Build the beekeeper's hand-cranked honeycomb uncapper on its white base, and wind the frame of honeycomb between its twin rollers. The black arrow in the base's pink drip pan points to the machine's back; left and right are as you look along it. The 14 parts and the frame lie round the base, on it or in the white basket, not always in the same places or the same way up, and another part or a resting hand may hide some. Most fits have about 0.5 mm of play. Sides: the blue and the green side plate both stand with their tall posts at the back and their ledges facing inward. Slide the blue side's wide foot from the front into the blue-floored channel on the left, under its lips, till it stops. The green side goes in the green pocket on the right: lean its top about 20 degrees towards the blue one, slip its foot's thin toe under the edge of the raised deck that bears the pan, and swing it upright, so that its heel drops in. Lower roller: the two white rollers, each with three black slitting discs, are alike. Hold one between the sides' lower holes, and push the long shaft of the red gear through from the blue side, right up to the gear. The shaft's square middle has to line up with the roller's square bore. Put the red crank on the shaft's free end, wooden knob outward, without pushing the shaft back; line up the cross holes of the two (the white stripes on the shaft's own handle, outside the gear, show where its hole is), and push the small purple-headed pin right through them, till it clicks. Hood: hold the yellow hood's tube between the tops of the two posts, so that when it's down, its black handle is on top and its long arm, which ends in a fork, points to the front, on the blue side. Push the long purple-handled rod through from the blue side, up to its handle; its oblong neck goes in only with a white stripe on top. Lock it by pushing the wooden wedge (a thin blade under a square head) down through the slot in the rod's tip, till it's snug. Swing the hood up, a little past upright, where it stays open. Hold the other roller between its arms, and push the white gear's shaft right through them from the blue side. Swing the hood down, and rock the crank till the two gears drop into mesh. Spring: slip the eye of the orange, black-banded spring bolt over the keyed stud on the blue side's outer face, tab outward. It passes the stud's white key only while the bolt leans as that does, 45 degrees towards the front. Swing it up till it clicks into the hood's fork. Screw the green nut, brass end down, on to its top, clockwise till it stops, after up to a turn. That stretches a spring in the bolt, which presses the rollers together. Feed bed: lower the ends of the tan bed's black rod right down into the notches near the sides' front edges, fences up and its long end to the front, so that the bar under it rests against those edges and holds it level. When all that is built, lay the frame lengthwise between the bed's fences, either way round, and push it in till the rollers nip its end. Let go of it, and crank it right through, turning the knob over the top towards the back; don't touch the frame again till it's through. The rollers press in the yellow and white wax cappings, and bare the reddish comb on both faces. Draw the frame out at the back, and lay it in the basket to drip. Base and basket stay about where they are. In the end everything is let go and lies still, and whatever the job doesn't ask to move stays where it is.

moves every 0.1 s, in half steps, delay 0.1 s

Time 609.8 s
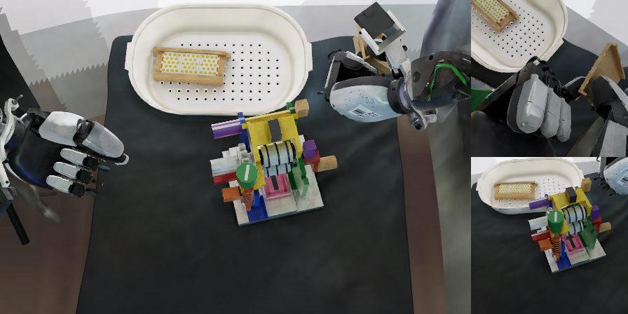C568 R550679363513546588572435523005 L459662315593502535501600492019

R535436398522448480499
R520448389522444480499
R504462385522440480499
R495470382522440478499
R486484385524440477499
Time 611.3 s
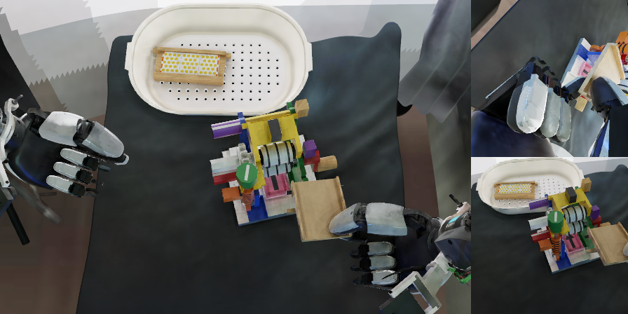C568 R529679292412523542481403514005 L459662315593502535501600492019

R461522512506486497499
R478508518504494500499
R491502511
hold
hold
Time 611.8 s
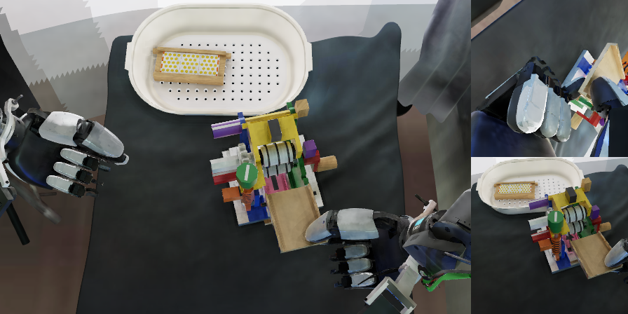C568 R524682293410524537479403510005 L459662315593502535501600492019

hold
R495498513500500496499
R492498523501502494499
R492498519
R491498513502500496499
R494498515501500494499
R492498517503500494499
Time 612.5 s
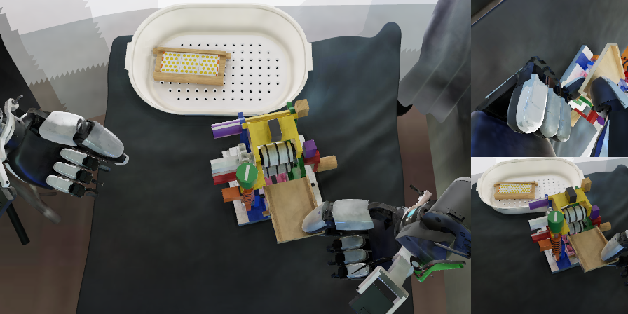C568 R523682297412528538474404510005 L459662315593502535501600492019

R492498517503500494499
R492498515501498494499
R492498515501500494499
R493498513
R494500505
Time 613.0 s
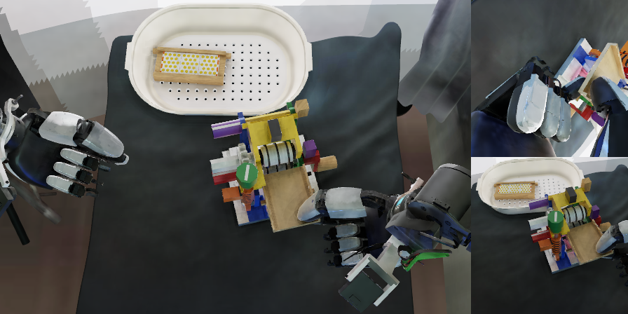C568 R522681301414531539469405508005 L459662315593502535501600492019

R498500502
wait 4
R500498498
R502498496502500498499
R502498498
hold
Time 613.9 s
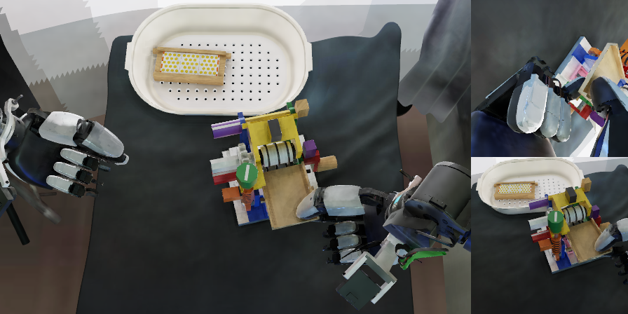C568 R522681301414532540469405508005 L459662315593502535501600492019

hold
hold
R502504496
R502508496
R500512500
R498514504
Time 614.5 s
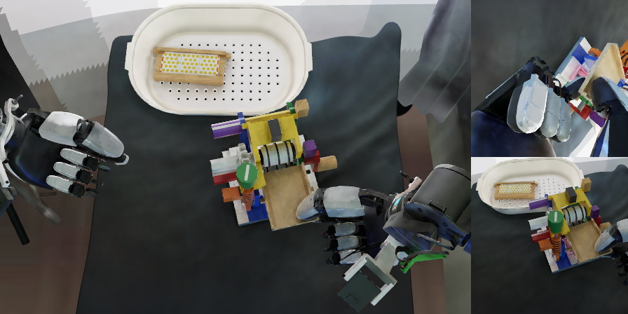C568 R522681301414531540469405507005 L459662315593502535501600492019

R492510501
R488506497
R489502495500498500499
R498504500499498506499
R504506504497500512499
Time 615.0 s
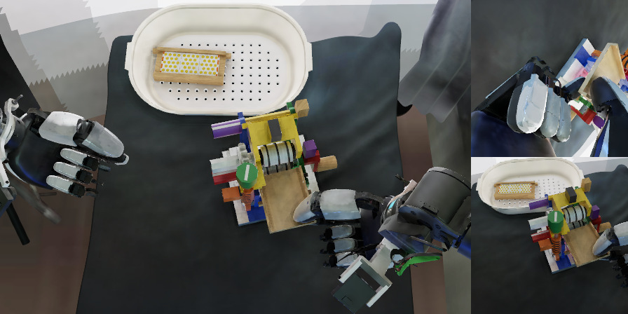C568 R521683301413531539469405507005 L459662315593502535501600492019

R504506504496502517499
R504508504496502517499
R502510502499500510499
R498510502
R498510500
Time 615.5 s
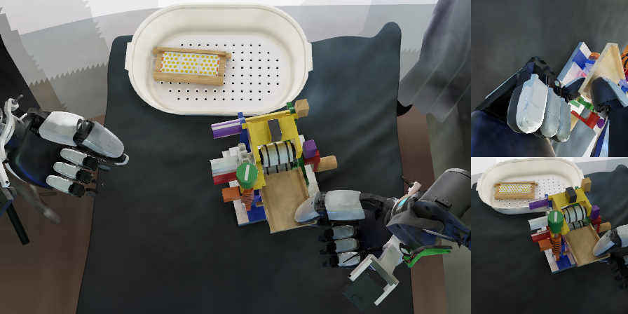C568 R521685301411524538478403509005 L459662315593502535501600492019

R500510500
R500506500
hold
hold
hold
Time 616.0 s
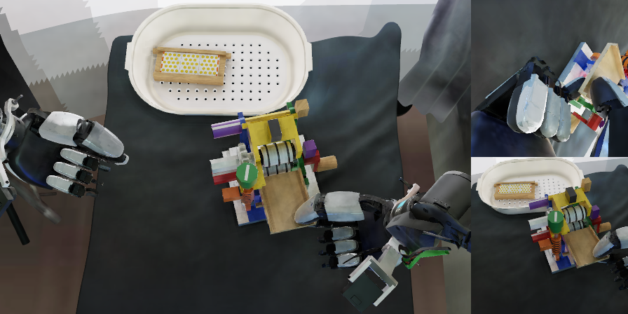C568 R521686301411523538479403509005 L459662315593502535501600492019

R502504500504500500499
R502506498510500501499
R502508498514500502499
R502508498515500504499
R502504498508500503499
hold
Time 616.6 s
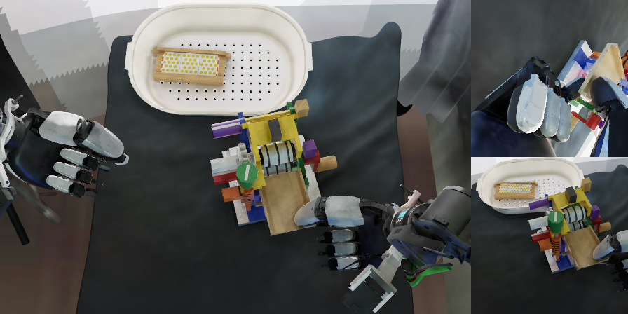C568 R521688301410518540480402501005 L459662315593502535501600492019

hold
hold
R502500500500502500525
R502500502500502500525
R500500500500500500517
R500502498500500498511
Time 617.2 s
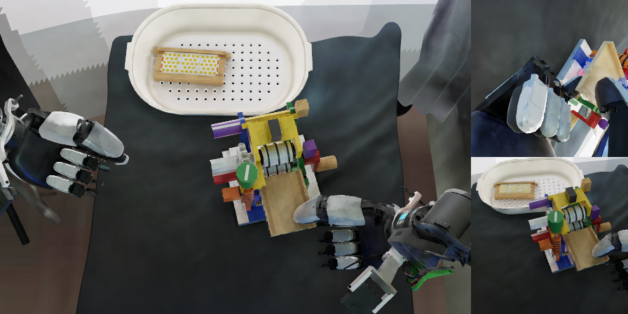C568 R522687301410518541481402500016 L459662315593502535501600492019

R500502500500500498508
R500502498500498500506
R500502498500500500505
R500500500500500500505
R500500500500500500505
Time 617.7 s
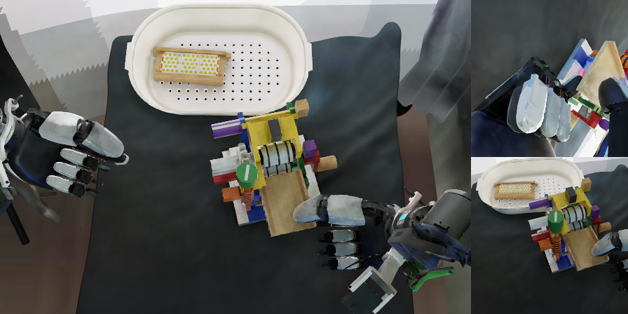C568 R522688301411518541480402500019 L459662315593502535501600492019

R500500500500500500505
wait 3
R534486478 L510510517511514509540
R568472455 L520518534520526520540
R602456475 L532524555529536529540
R617442508500508498500 L541526562536544534536
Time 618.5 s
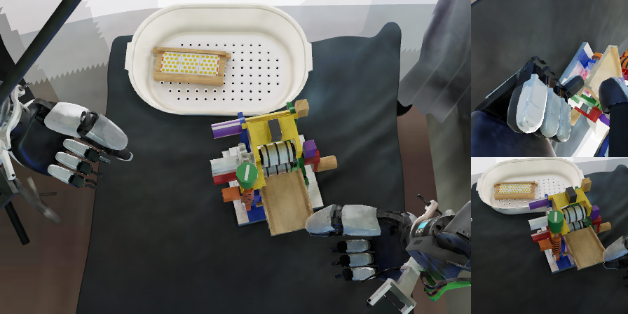C568 R530684294409518537480402500020 L460665320597510522488599505047

R618434534500510500500 L546530572540546538527
R615432540500510500500 L550530575540548540518
R607432541500510500500 L550530575540550540512
R601430544500508500500 L552530575540550540508
R552446557500506502500 L552532573540550540506
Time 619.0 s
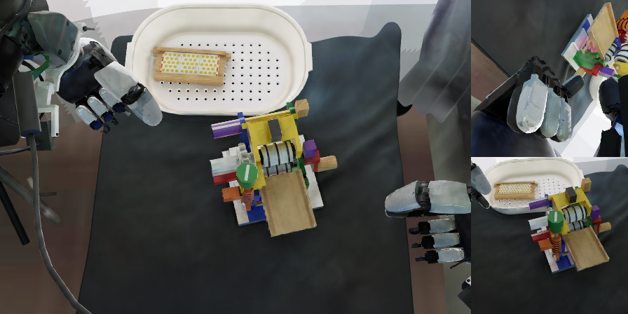C568 R555668301410519539480402500020 L467674337590543491466582547069

R505460570500506502500 L550534571543550542505
R483478544 L550534571542550540505
R482490518 L550534569540550540505
R496500500 L548538569541550542505
R502502500 L547538567541550542500
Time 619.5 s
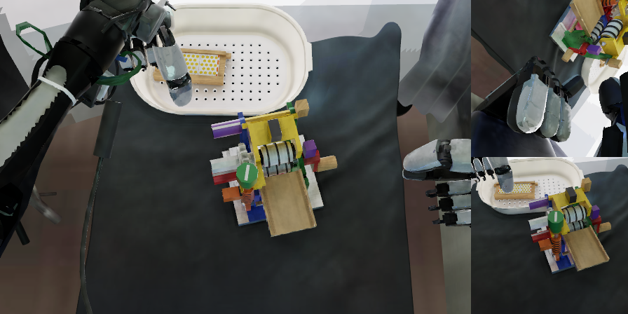C568 R555663310410517541481402500020 L475682355561577481470545584070

L545538564540550540500
L543538560538548538500
L538534550532542533500
L533530545527536529500
L526528535523528524500
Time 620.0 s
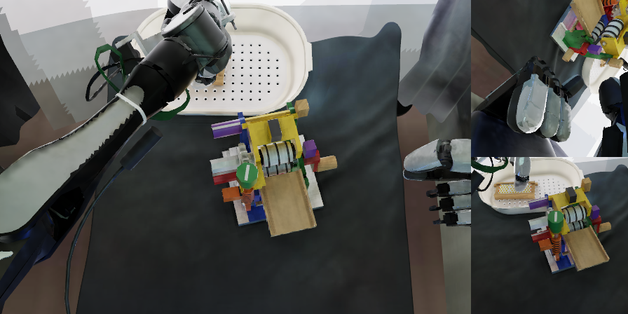C568 R555663310410518541481402500020 L482689369528596491496510599071

L523530530520524520500
L518536518511516513500
L513542509507510507500
L508530503
L502514500
